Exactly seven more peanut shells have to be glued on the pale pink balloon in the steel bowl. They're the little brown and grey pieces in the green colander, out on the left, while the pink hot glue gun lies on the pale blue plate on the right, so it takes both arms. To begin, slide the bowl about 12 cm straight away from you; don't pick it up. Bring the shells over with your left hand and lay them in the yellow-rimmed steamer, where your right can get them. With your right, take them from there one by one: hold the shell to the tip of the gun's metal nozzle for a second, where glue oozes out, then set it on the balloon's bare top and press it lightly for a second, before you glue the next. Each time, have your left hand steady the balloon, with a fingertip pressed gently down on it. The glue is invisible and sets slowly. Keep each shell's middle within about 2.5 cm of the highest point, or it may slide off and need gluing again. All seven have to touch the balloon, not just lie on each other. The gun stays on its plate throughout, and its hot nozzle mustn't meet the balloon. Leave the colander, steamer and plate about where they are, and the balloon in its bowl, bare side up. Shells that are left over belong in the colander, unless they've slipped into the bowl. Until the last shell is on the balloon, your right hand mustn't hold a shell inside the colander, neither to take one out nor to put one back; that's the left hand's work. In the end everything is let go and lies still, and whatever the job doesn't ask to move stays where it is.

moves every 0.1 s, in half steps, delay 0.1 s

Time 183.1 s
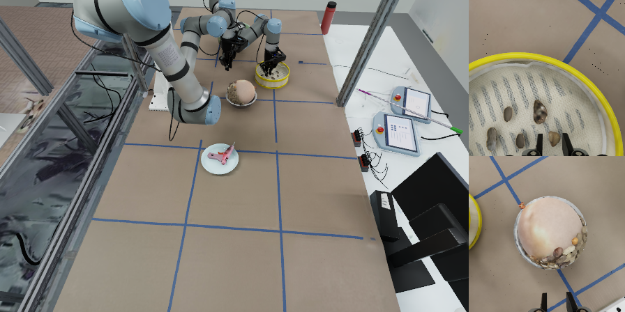C554 R496695537500600500443500418027 L558735578500600500414500449027

L494510498
L496510499
L496508499
L496508499
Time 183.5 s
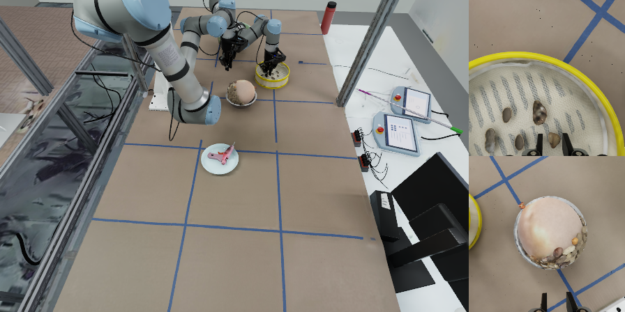C554 R496695537500600500443500418027 L558736578500600500414500449027

L496506499
L494506498
L494504498
L494504498
L496504499
L496502499
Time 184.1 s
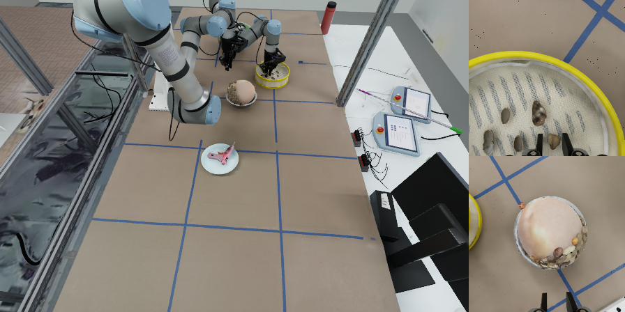C554 R496695537500600500443500418027 L558736577500600500414500449027

hold
hold
L500502500
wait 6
L502500501
hold
hold
hold
hold
L500500500
L500502500
hold
hold
hold
hold
hold
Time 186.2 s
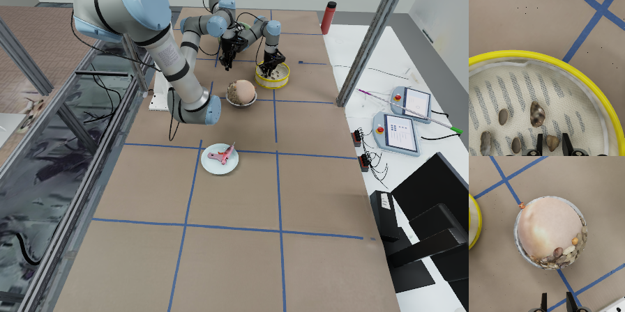C554 R496695537500600500443500418027 L557737577500600500414500449027

hold
hold
hold
hold
hold
L500502500
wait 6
L500498500
hold
hold
L500498500500500500473
L500498500500500500473
L500498500500500500473
hold
